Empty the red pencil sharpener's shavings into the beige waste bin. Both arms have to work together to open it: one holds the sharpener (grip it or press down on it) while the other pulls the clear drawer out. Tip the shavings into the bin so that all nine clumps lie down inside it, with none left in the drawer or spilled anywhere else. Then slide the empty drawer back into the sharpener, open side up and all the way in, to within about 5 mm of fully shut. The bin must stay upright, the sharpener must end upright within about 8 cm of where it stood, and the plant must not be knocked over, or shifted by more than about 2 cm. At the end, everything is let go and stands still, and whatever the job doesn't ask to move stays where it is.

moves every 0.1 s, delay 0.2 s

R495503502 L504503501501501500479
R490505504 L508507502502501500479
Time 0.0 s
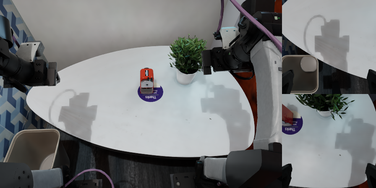C554 R556607350500588548600498505090 L417610341499589545600499503090

R477513508 L518515506506503499489
R466518512 L527518511511504499500
R453525518 L537524516517505498500
R447527523501504500500 L542527523521505497500
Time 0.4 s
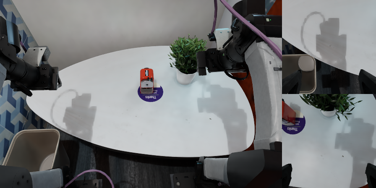C554 R548611352497588546600499509090 L423617340503590543600497498070

R444530529502506501500 L546529528524504497500
R445532534502507501500 L546526534526504496500
R449534537502508501500 L547523537528503495500
R450533540503508501500 L547521539529502494500
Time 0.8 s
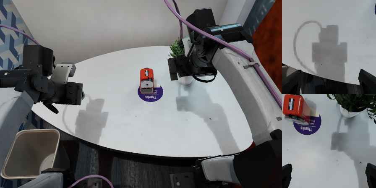C554 R528622357496590544599499512090 L439633342511585552599496486070

R453534543503507501500 L548519539530502494500
R453533544503506501500 L549516540530503493500
R461528545504506501500 L550515540530503492500
R466521547506505502500 L552514540530503491500
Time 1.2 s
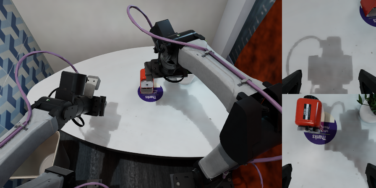C554 R512637368497591541599498510090 L455650346518575564597497476070

R475514542506504502500 L553511539531503489500
R480511536505503501500 L554507539532503488500
R485506526504502500500 L551500538532503487500
R488503519504501500500 L548493536531503487500
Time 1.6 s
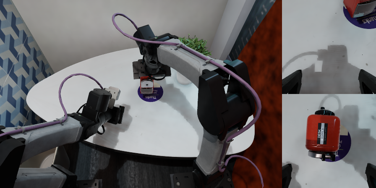C554 R503645380497591542600500507090 L470668352525565571594501466070

R493500511503501500500 L540483532529502486500
R495498507 L534479528526501487500
R496497505 L526474524522500489500
R497497504 L521473521519500491500
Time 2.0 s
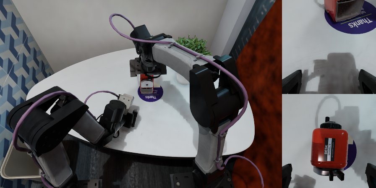C554 R501647383497590544600500507090 L481677357532552579592501461070

R497497504 L514473516515499492500
R497498503 L509478512511499494500
R498498503 L506483509508499496500
L505486507506499497500
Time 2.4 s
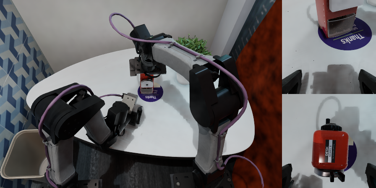C554 R500646384497589545600500506090 L485674361535542584592501461070

L504488507506499498500
L504489506505499498500
L504490505505500498500
L502494503503500499500
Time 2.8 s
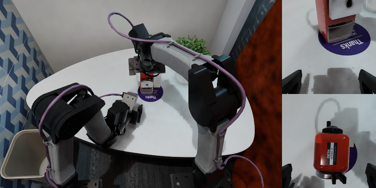C554 R500646385497589546600500506090 L486672362535538585592501461070

L501498501
hold
hold
hold
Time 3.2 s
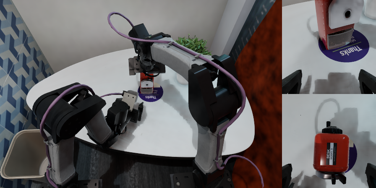C554 R500646385497589546600500506090 L487670363536535586592501462070

hold
R501504501500501500493 L497500503499504500500
R502508503500503500493 L495500505499509500500
R502516508500505500500 L494500506499512500500
R503522513500506500500 L495499505500513500500
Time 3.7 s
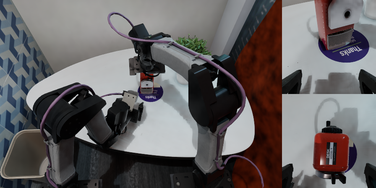C554 R500646385498589545600500505083 L486670363537536586591501460070

R503524515501505500500 L501499500500511499500
R503522516502504501500 L505498497500509499500
R504516514502502501500 L505499496500506499500
R504513512502502501500 L503499497499504499500
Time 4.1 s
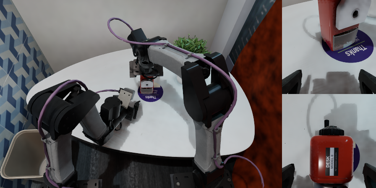C554 R499654387500590543600499502083 L484670365543536583588501453070

R506511509 L501499498
R506509507
R506506505
R506505503
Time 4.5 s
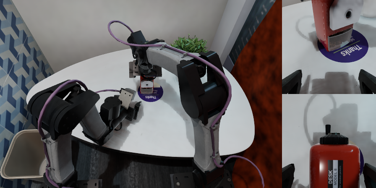C554 R499657390500590544600499501083 L485670365546536581587501451070

R506505502
R506505502
R506505502
R506505501
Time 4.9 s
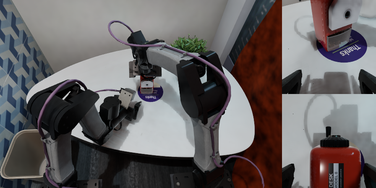C554 R499656390500589545600500501083 L485670365547536581586500450070

R506505501
R504504500
R501502500 L499502499
hold
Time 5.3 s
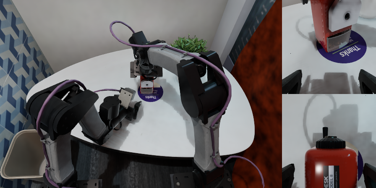C554 R501658391500589545600500500083 L485670365547536581586500450070

hold
hold
hold
R500501500500500500461
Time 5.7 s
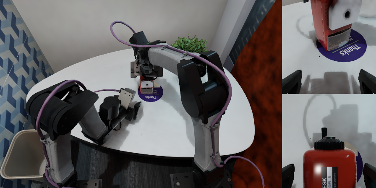C554 R501658391500589545600500500083 L485670364547536581586500450070

R500502500500500500461
R500501500500500500480
R499501500500499500482
R499499498502499500482
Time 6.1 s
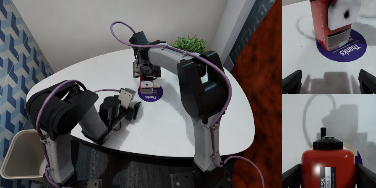C554 R501658391501589545600499500064 L485670364547536581586500450070

R499496497503499500482
R499492495506502500490
R500489493508504499490
R500488494507510499490
R499488496506516499490
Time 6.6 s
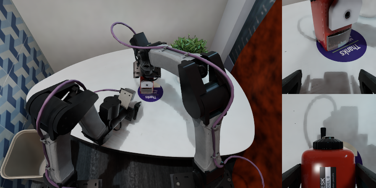C554 R501657390501587548600499499064 L485670364547536581586500450070

R498488498504521499490
R498489500503525499490
R497489502503526500490
R498489502504527500490
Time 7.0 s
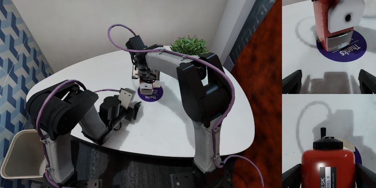C554 R501657388510586549599498483064 L485670364547536581586500450070

R499489501504525500490
R500488500504523500490
R500489500504518500490
R501488500504513499490
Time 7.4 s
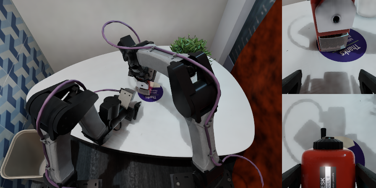C554 R500657389521586546592498461064 L485670364547536581586500450070

R501488500504509499490
R500488501503505498490
R500490503503503499490
R501492504502502499490
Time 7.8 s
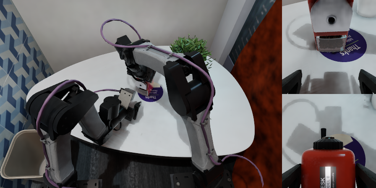C554 R500657388525587543588499452064 L485670364547536581586500450070

R501495505501502500490 L501501502
R502498507499501500490 L502502504
R502500507498501501490 L505504508
R501502507 L507506512
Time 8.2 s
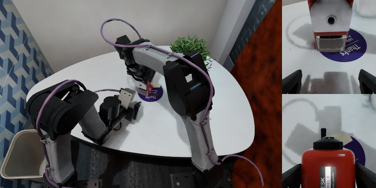C554 R500657389525587543588498452064 L485670364547536581586500450070

R501503505498501502490 L508507515
R501503504 L508507514
R501503503 L506506511
R501503503 L504505508
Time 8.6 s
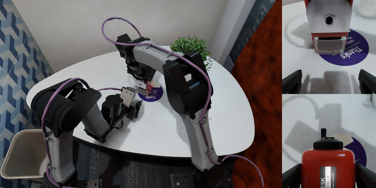C554 R500658390524588541587499451064 L487671368547536581586500450070

R501502502 L502505505
R501502502 L502504504
R501503502 L501504503
R501502503 L501503504
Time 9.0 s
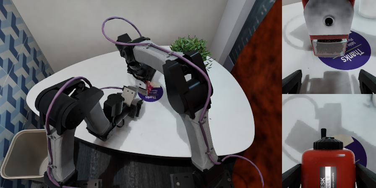C554 R500658390524588541587499451064 L487672369547536581586500450070

R501502502 L501503503
R501502501 L501502503
R501502499 L500501502
R501502498
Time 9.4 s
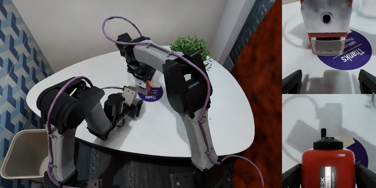C554 R500658391524588541587500451064 L488673369547536581586500450070

R501502498
R501502498
R500502498
R500502499
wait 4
R500502499499500500505 L502500502
L503499505
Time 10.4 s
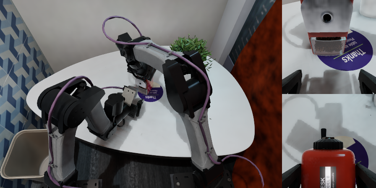C554 R500658391524588541587500451064 L488673370547536581587500450070

L505499509
L506500512
L505502512
L504504511
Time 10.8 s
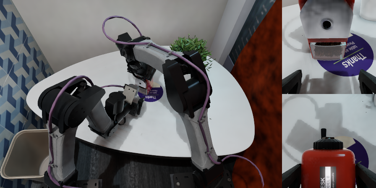C554 R500658391524588541587500451064 L489671373547534581587500450070

L503505506
L503505504
L502504500
L501503499
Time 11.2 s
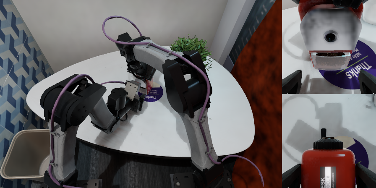C554 R500658391524588541587500451064 L490672376546535582587500451070

L501503499
L501502499
L501502499
hold
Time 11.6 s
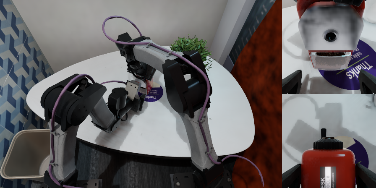C554 R500658391524588541587500451064 L490672376546536581587500451070

hold
hold
hold
hold
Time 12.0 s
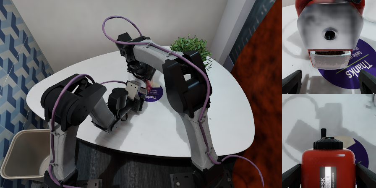C554 R500658391524588541587500451064 L491673376546536581587500450070

L501500501501500500492
L501500502501500500492
L503501505501500500495
L505499508
L506499510501501500500
L505499509
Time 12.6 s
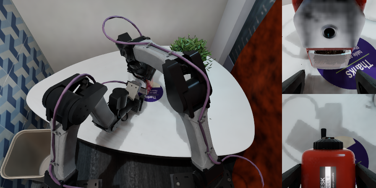C554 R500658391524588541587500451064 L491673377547536581587500450061

L504501507
L503502505
L502503504
L502502504
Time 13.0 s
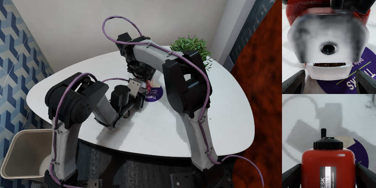C554 R500658391524588541587500451064 L493673380547535581586500449061

L501501503
L501501503
hold
hold
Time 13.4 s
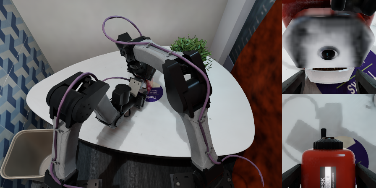C554 R500658391524588541587500451064 L494673381547536581586500449061

hold
hold
hold
hold
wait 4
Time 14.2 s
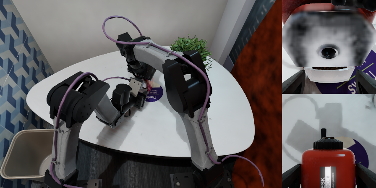C554 R500658391524588541587500450064 L494674382547536580586500449061

hold
hold
hold
L500499500500500500493
L500499500500500500493
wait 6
L500499499
L499501498
L498501495
L496501493
L493501489
L491501485
L489501480
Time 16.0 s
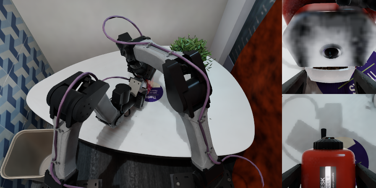C554 R500658391524588541587500450064 L493674381547536580586501449057

L487501478
L486501477
L486501477
L488500481
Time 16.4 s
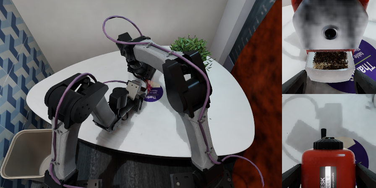C554 R500658391524588541587500450064 L490674376547536581586501449057

L490499485
L494499490
L496499492
L497498494
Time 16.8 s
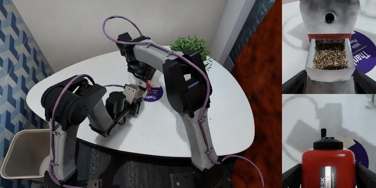C554 R500658391524588541587500450064 L488674372547536580586501449057

L496498494
L496498494
L496498494
L498498496
L499498499
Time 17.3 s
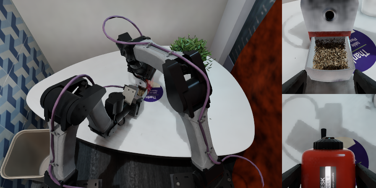C554 R500658391524588541587500450064 L488674371547537580586501449057

hold
hold
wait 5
L501499500500500500513
L501499500500500500513
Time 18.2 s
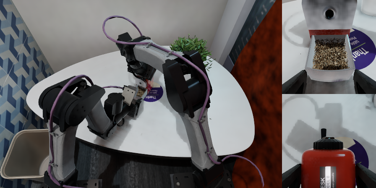C554 R500658391524588541587500450064 L487674371547537580586501449057

L500500500500500500508
hold
L499502500
L500502500
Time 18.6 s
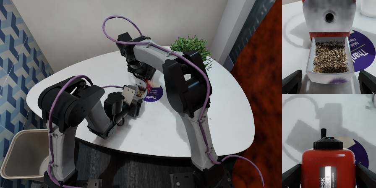C554 R500658391524588541587500450064 L487673371547536581586501449069

L501504502
L503506504500499500500
L505508508
L506511512
L505512510
L503511507
L501509504
L501507503
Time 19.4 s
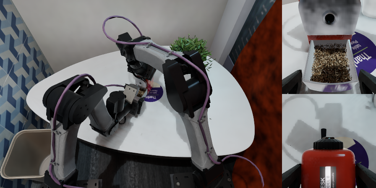C554 R500658391524588542587500450064 L489675374547536581586501449069

L501506503
L500506503
L501506503
L500506502
L500505501
